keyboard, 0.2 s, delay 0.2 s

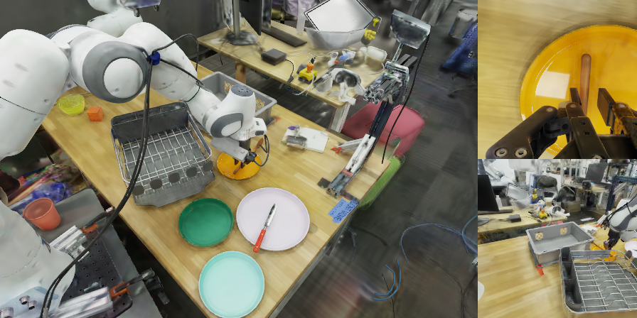R 3 790 757, -2 100 7, -82 -5 57, 25. Camera 822, 0 71 70, 100 0 0

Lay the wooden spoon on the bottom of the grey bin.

> x1
